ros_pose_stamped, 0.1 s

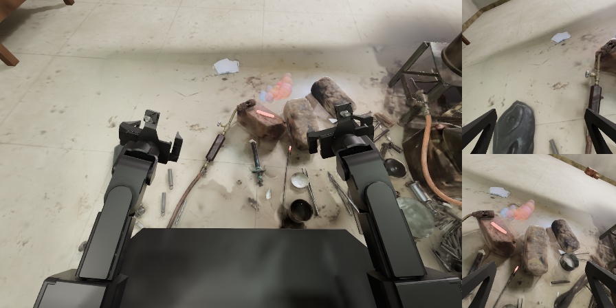R 555 -232 328, 93 -1 -37, 12 -94 31, 99. L 547 229 310, 91 0 -40, -13 -94 -31, 99. Base. Camera 219 27 765, 49 1 -87, 1 -100 -1
right_pose: {position: {x: 0.5550, y: -0.2316, z: 0.3284}, orientation: {x: 0.816, y: 0.137, z: 0.553, w: 0.098}}
right_gripper: {position: 0.0992}
left_pose: {position: {x: 0.5469, y: 0.2294, z: 0.3104}, orientation: {x: -0.825, y: 0.143, z: -0.537, w: 0.096}}
left_gripper: {position: 0.0994}
base: {forward: 0.0000, left: 0.0000, turn_left: 0.000}

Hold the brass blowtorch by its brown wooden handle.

right_pose: {position: {x: 0.5550, y: -0.2315, z: 0.3285}, orientation: {x: 0.815, y: 0.138, z: 0.554, w: 0.098}}
left_pose: {position: {x: 0.5469, y: 0.2293, z: 0.3104}, orientation: {x: -0.825, y: 0.144, z: -0.538, w: 0.096}}
left_gripper: {position: 0.1000}
base: {forward: 0.0091, left: 0.0030, turn_left: 0.002}
